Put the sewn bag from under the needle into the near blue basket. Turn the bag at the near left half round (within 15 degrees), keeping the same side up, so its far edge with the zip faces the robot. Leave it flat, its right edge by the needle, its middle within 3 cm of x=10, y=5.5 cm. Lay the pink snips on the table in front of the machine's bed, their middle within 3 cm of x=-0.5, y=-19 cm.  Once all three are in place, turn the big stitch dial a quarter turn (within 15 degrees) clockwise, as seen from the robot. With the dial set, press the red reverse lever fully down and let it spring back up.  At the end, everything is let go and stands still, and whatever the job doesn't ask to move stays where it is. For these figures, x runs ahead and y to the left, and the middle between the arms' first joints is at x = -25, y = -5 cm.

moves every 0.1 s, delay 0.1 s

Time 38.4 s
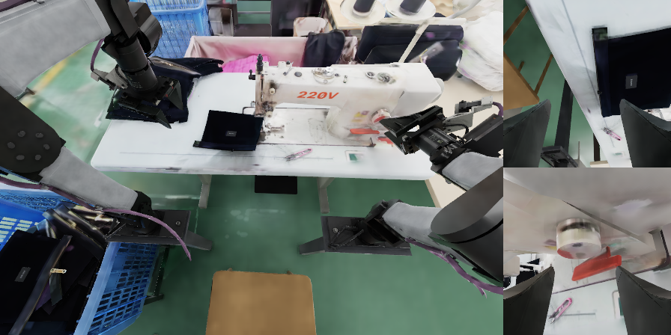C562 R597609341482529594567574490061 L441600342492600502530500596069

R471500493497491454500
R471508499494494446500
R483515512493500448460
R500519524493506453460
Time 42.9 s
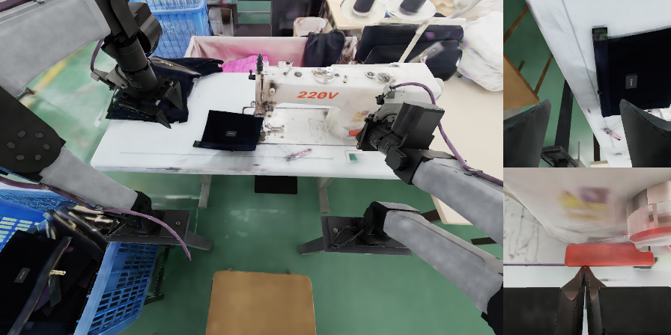C562 R583621343502553585600499498000 L441600342492600502530500596069

R504443476500501501540
R504453476497500501540
R501466483496499501530
R498484491497497501524
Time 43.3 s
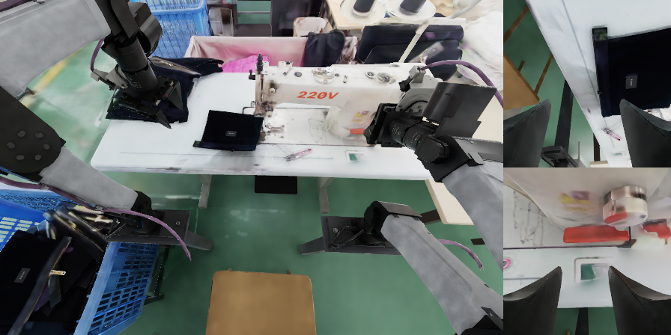C562 R585605335505557582600499494054 L441600342492600502530500596069

R497494497499498501509
R497499499
R497500498
R497500499
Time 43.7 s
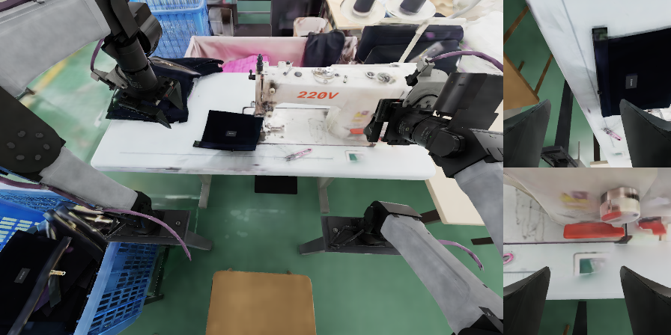C562 R585602333505559581600498495070 L441600342492600502530500596069

R497500499
R497500499
R498500499
hold
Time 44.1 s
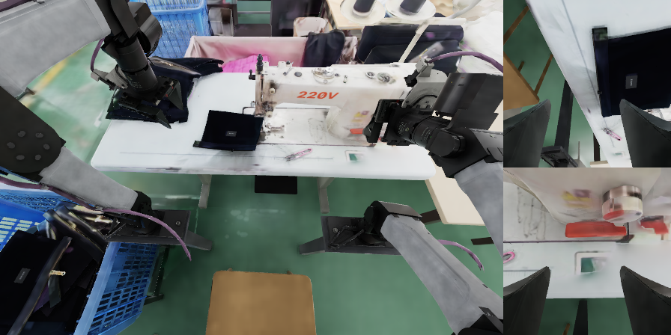C562 R584603333504559581600499496070 L441600342492600502530500596069

hold
hold
hold
hold
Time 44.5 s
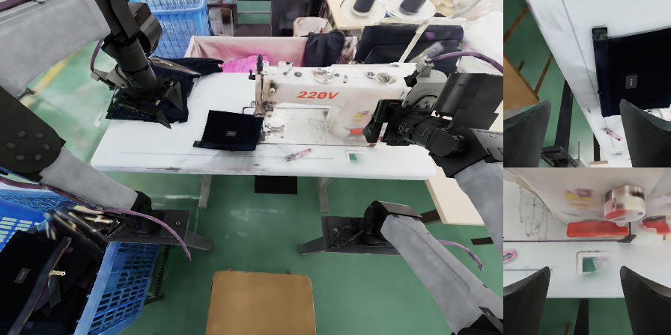C562 R584603333503559581600500496070 L441600342492600502530500596069

hold
hold
hold
hold
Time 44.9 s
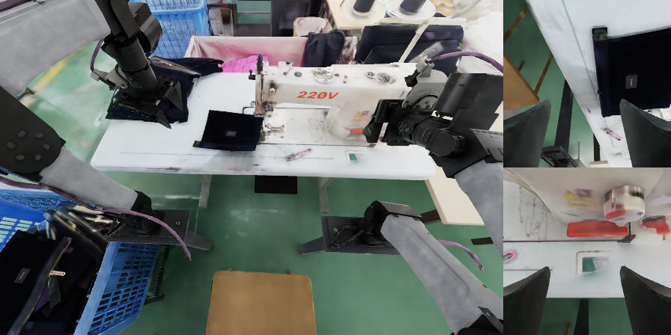C562 R584603333503559581600500496070 L441600342492600502530500596069

hold
hold
hold
hold
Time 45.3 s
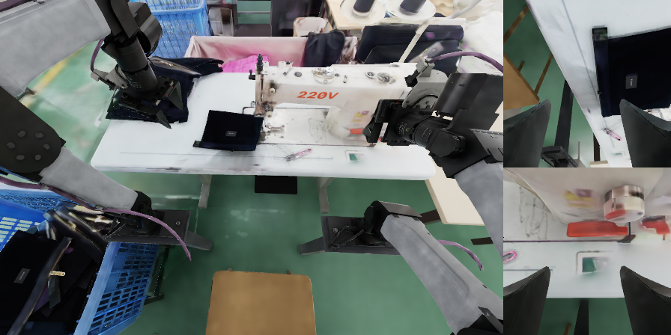C562 R584602333503559581600500496070 L441600342492600502530500596069

hold
hold
hold
hold
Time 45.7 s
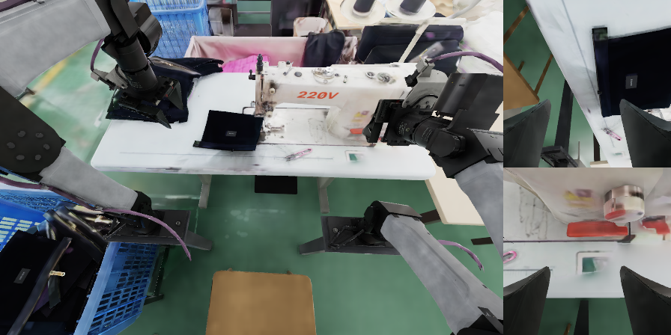C562 R584602333503559581600500496070 L441600342492600502530500596069

done
